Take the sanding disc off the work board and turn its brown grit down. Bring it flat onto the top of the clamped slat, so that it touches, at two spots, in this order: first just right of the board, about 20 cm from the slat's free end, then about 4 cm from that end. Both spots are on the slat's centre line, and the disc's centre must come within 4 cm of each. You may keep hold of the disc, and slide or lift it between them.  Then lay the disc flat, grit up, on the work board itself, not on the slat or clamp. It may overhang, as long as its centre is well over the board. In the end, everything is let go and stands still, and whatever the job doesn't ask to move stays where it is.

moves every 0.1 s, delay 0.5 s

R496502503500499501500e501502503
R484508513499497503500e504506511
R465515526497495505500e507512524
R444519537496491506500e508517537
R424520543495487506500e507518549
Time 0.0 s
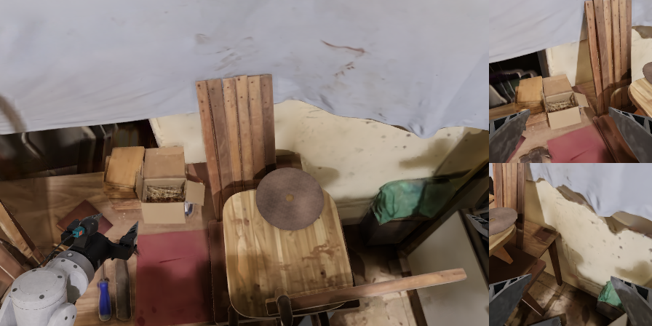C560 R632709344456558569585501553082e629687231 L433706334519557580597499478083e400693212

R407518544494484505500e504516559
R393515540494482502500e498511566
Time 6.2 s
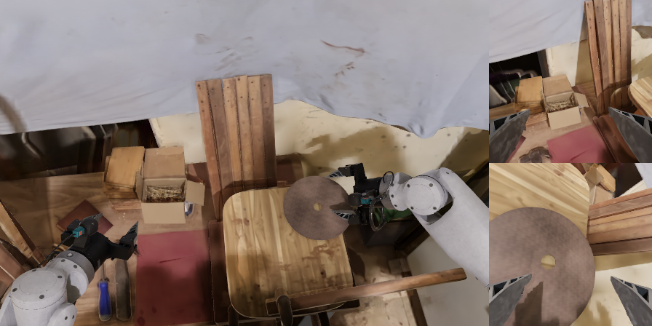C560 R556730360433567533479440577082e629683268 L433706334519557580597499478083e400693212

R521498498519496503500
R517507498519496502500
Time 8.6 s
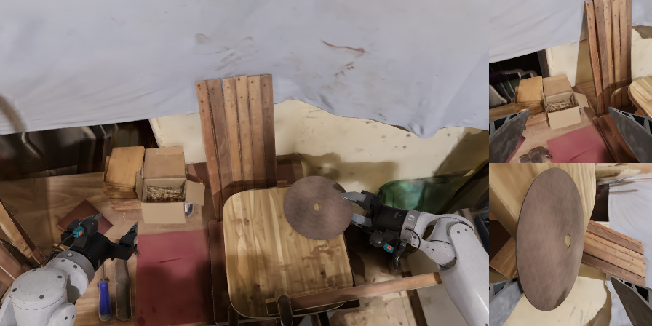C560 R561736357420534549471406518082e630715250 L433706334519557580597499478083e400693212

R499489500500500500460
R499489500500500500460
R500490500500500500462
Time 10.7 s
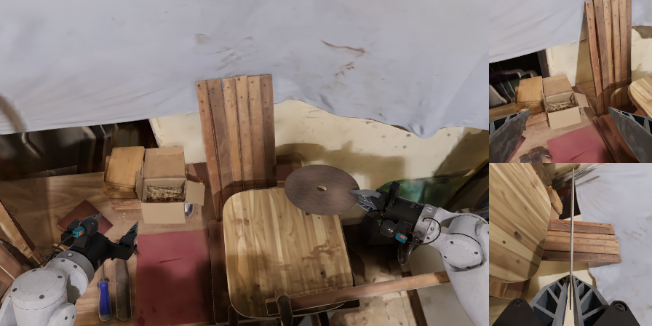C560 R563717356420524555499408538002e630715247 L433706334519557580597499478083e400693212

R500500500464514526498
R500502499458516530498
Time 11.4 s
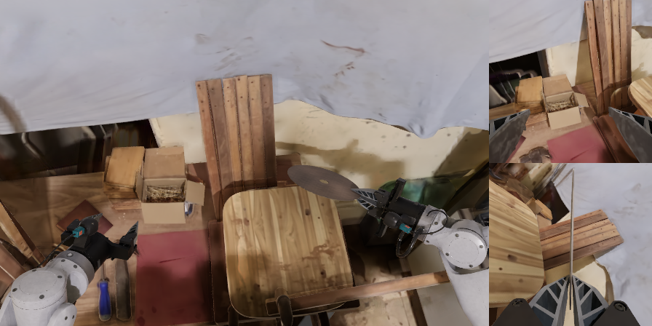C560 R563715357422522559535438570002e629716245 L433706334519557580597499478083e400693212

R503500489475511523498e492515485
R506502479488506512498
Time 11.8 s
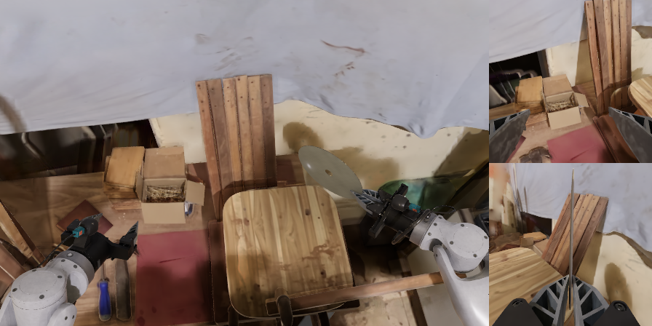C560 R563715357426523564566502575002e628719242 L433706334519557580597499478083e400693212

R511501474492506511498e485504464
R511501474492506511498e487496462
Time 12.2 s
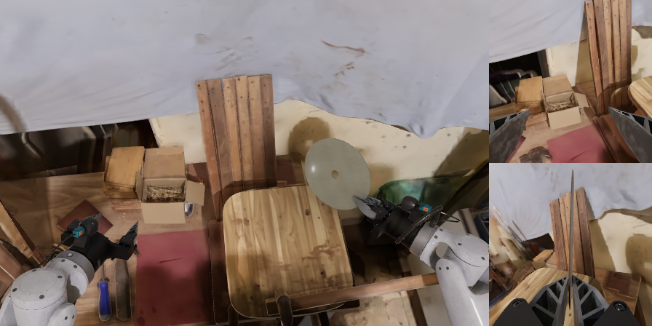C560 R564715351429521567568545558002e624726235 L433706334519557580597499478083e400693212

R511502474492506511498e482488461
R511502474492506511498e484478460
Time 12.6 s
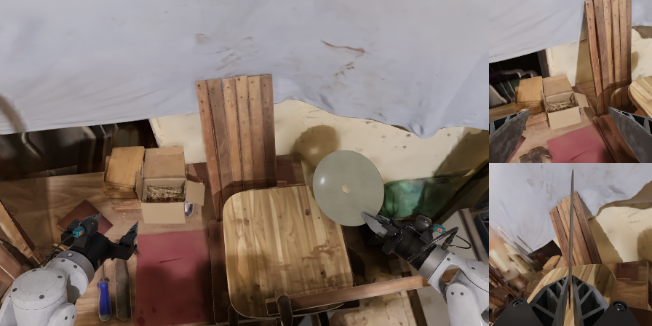C560 R569715339431517570563562547002e617729220 L433706334519557580597499478083e400693212

R511503473493505511498e477475465
R511504474493505511498e479466466
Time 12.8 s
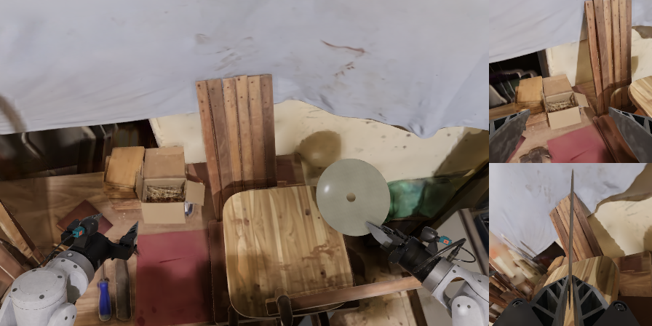C560 R571715334432514572558570541002e613727213 L433706334519557580597499478083e400693212

R511510473491505511498
R511510474492505511498
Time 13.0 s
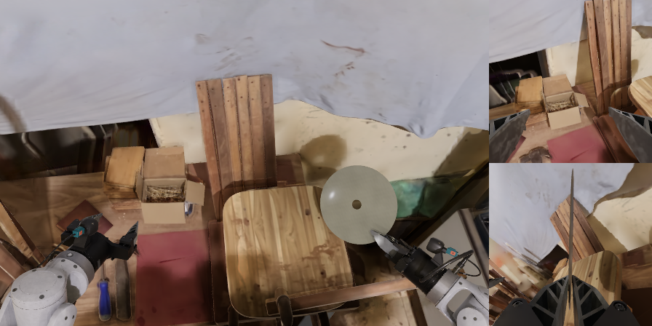C560 R572716329433514573554576535002e609725206 L433706334519557580597499478083e400693212

R511510475493505511498e477470478
R510511476493504511498e481464481
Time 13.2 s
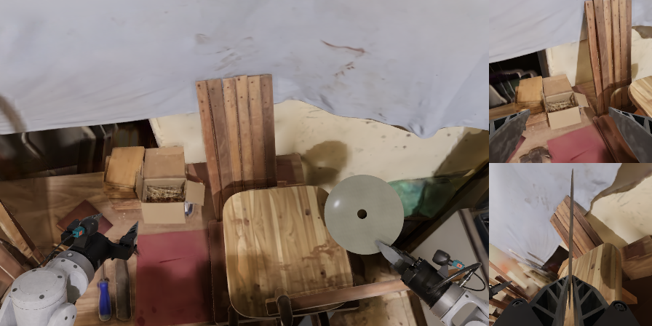C560 R574715324434511574548582531002e604720200 L433706334519557580597499478083e400693212

R510518475492504510498
R510518476493504510498
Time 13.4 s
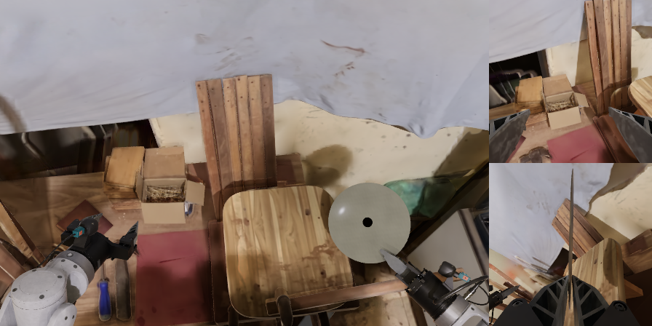C560 R576716320435511575544586526002e601716195 L433706334519557580597499478083e400693212

R510516477494504511498e486473491
R511516478494504511498e493466494
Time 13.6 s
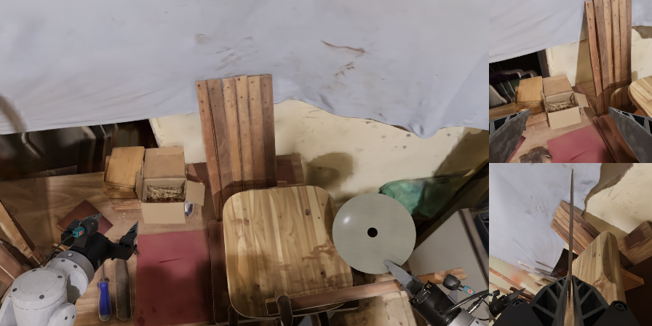C560 R577718315436509577538590521002e596712190 L433706334519557580597499478083e400693212

R510519476492504510498
R510518477493504510498
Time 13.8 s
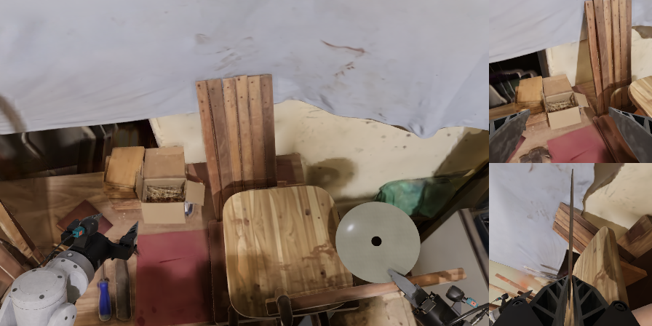C560 R579721308438508578530594515002e591706186 L433706334519557580597499478083e400693212

R509517478495503510498e499477500
R508515481496503509498e507473504
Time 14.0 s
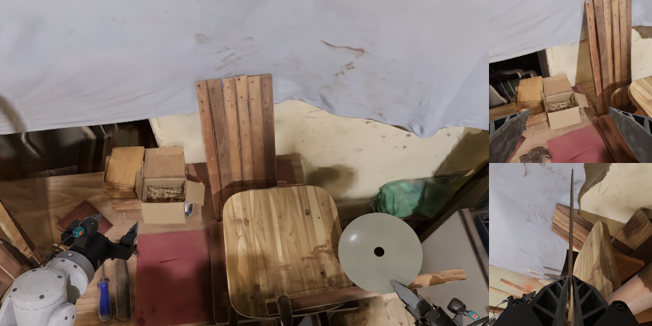C560 R581723304439505579523597512002e588702185 L433706334519557580597499478083e400693212

R504513487495501506498
R502512492497501503498
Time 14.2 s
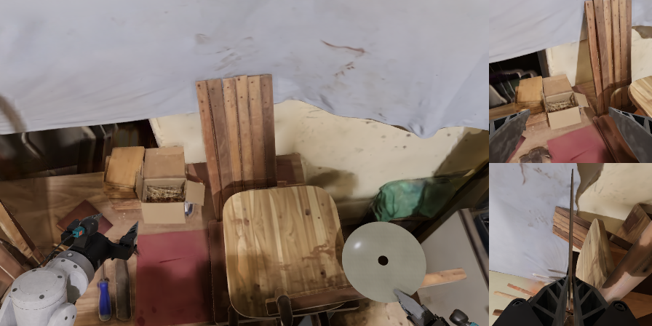C560 R583727299440505580516599506002e586697183 L433706334519557580597499478083e400693212

R502512495498500502498e514487508
R502511496499501502498e518483510
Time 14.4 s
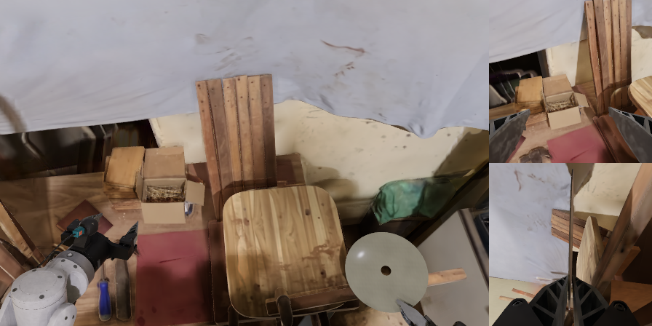C560 R584729296442503581511599504002e585695183 L433706334519557580597499478083e400693212

R500510496
R500508497
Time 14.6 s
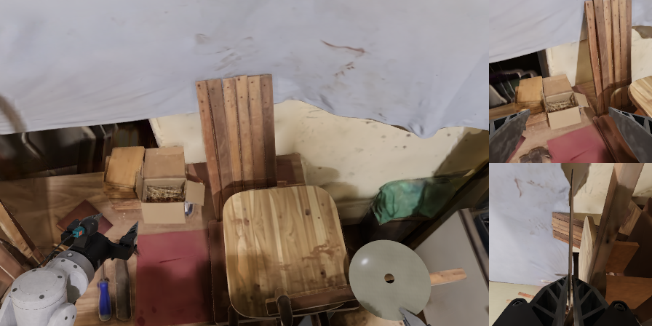C560 R586732292443503582504600500002e586690184 L433706334519557580597499478083e400693212

R500507499e511494507
R500506500e513493508
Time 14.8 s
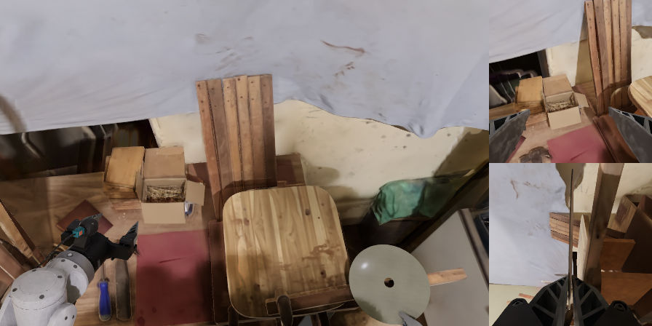C560 R586734291444502583503600500002e588688185 L433706334519557580597499478083e400693212

R499507500
R500506500
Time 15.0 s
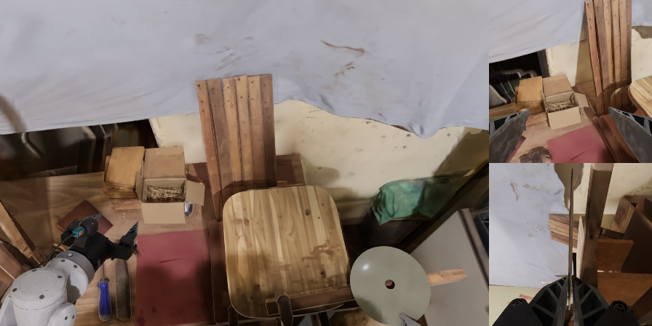C560 R586736291444503583502600498002e590686186 L433706334519557580597499478083e400693212

R500507500
R500506500
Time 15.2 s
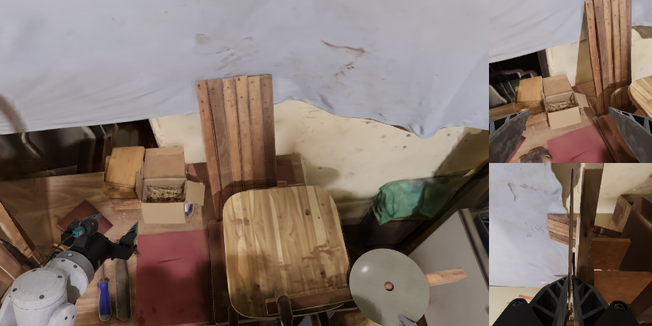C560 R586737290444503583502600498002e591685187 L433706334519557580597499478083e400693212

R500504499e506497504
R500503499e505496504
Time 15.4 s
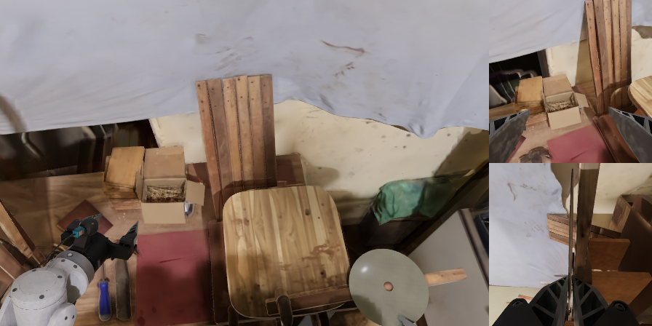C560 R586738290444503582502600498002e594684188 L433706334519557580597499478083e400693212

R500503499
R500503499
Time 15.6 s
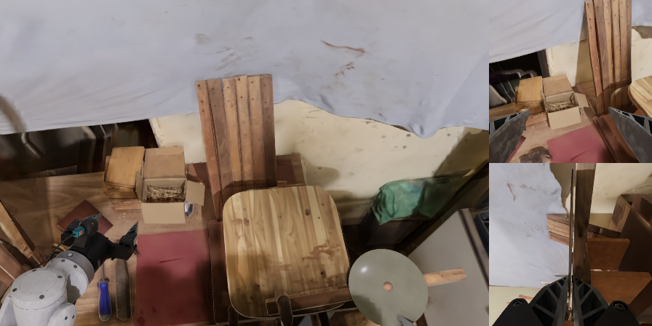C560 R586739290444502583502600499002e594684188 L433706334519557580597499478083e400693212

R500503499
R500503499
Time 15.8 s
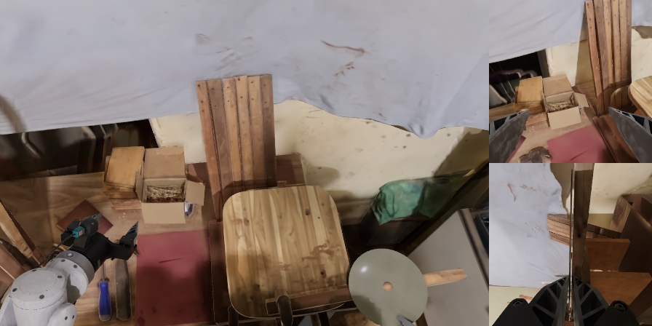C560 R586739291444502583502600499002e595684188 L433706334519557580597499478083e400693212

R500503499
R500503499
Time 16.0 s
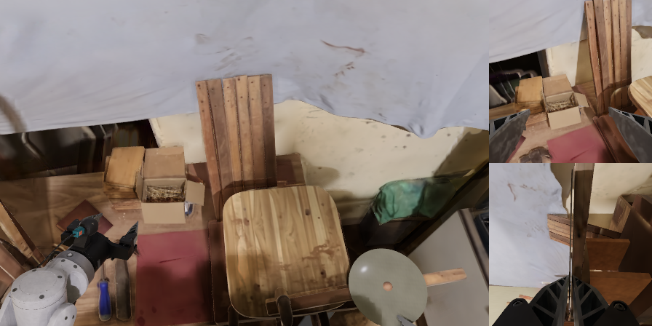C560 R586739291444502583502600499002e596684189 L433706334519557580597499478083e400693212

R500503499
R500503499
R500502499
R500502499
R500502499
R506492500
R512482501499501500498
R525484505500503500498
R532491507501504500498
R536495509502504501498e519497513
R524494507503502501498e517495513
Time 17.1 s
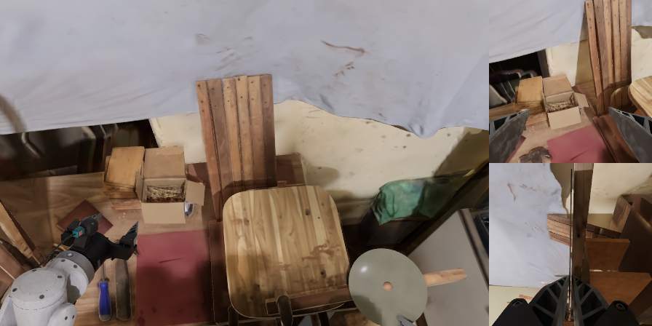C560 R586739290443502582502600498002e595683189 L433706334519557580597499478083e400693212

R524496507501502500498
R531495508501503501498
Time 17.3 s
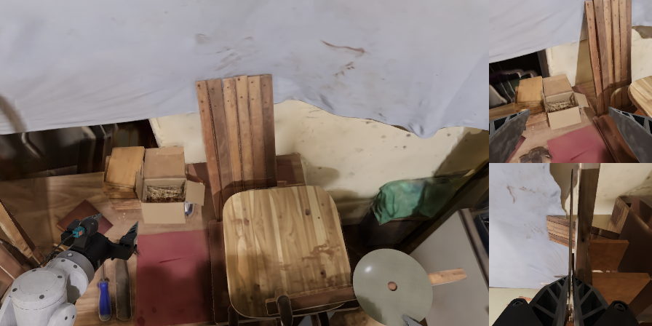C560 R590737291444504583502600497002e595681190 L433706334519557580597499478083e400693212

R536495509502504500498
R524495507502503500498e514498512
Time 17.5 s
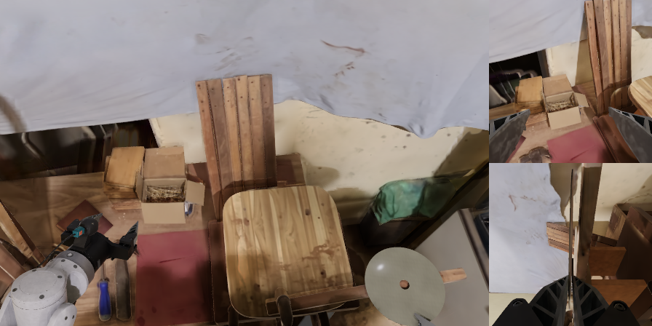C560 R597736292447504585502600496002e597681191 L433706334519557580597499478083e400693212

R521495507502502501498e514496513
R521498506501502501498
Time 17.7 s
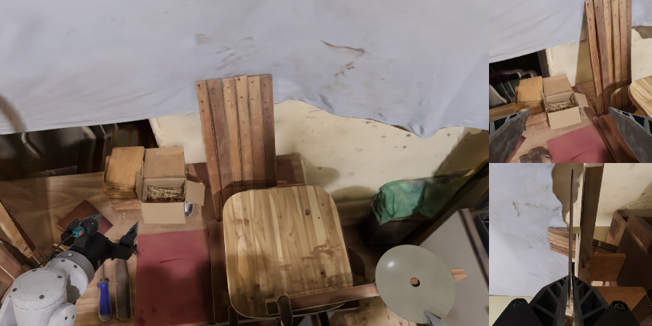C560 R603736293449504586502600497002e601680194 L433706334519557580597499478083e400693212

R521497507
R517496506502502501498
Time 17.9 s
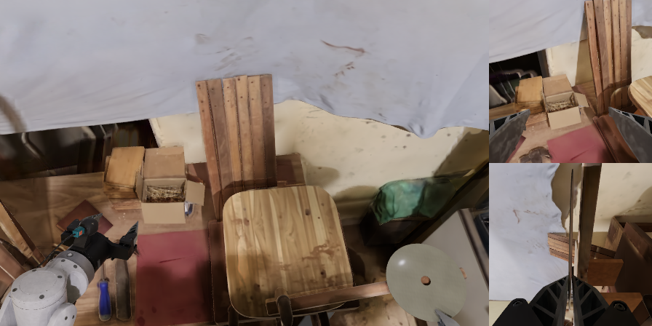C560 R610736294451505587502600496002e604680195 L433706334519557580597499478083e400693212

R514495506503502501498
R510495504503501501498
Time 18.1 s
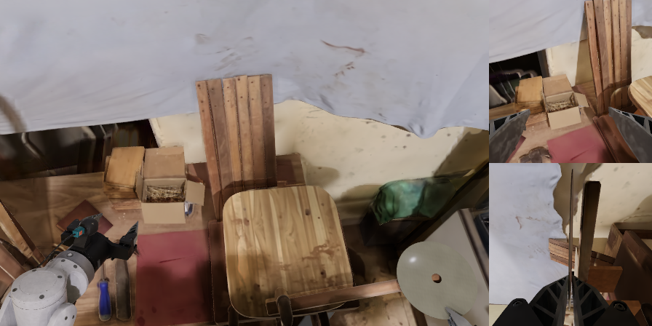C560 R614736295452504588502600496002e606680197 L433706334519557580597499478083e400693212

R505497503e507498507
R502500503e506498507
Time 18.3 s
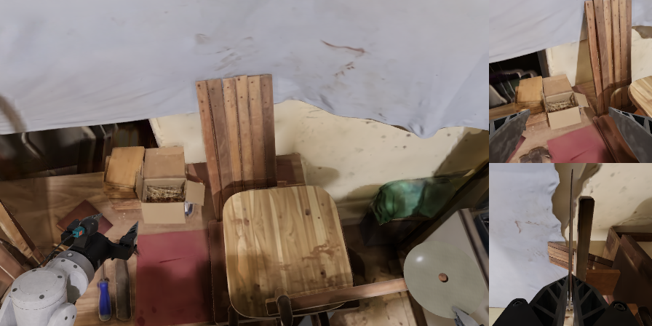C560 R619737295454505588502600495002e608680199 L433706334519557580597499478083e400693212

R500503502
R500501502
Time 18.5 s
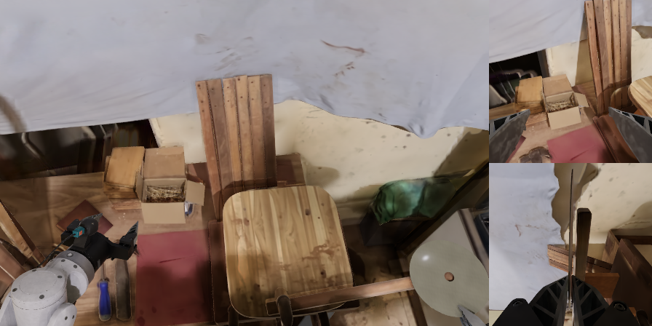C560 R621737296455505589502600496002e609681200 L433706334519557580597499478083e400693212

R500502502
R500503502
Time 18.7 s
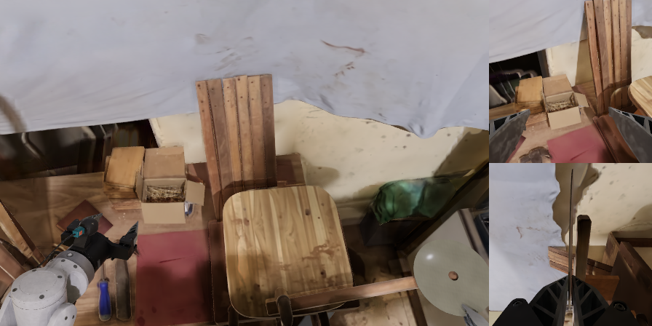C560 R623737297455504589502600497002e610681201 L433706334519557580597499478083e400693212

R500503501
hold
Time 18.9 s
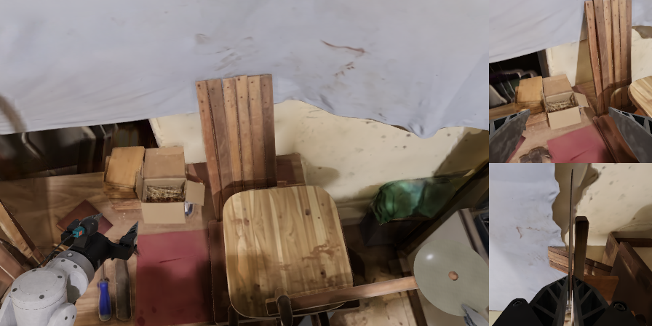C560 R623738297455504589501600497002e611681202 L433706334519557580597499478083e400693212

hold
hold
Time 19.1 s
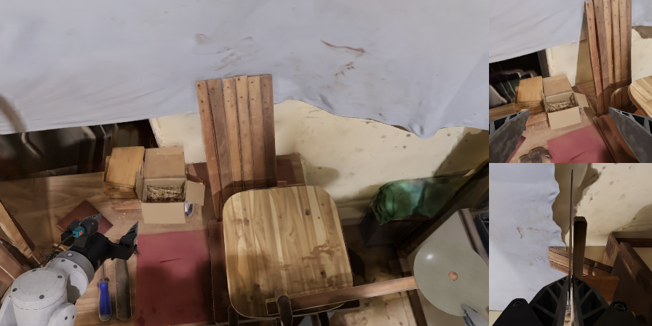C560 R623739297455503589501600497002e612682202 L433706334519557580597499478083e400693212

hold
R498486502502500494498
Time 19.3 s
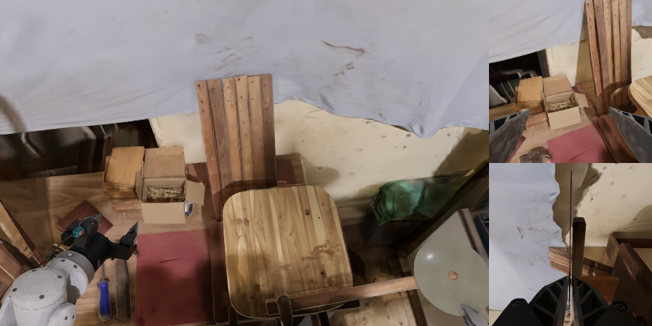C560 R623739297455502589501600498002e612682202 L433706334519557580597499478083e400693212

R496472504505499489498
R492466506508497485498
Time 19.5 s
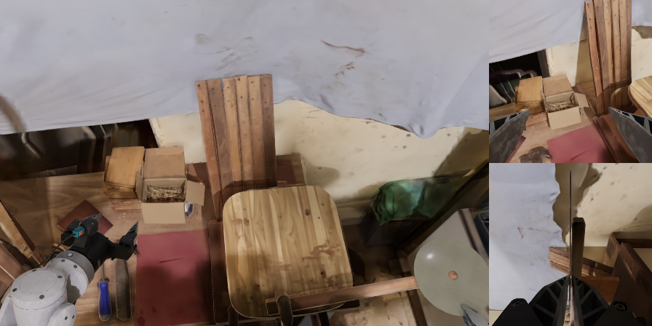C560 R623739297455502589501600498002e612682202 L433706334519557580597499478083e400693212

R490468508509497484498
R488474509510497483498
R487478510510496483498
R487479511510495484498
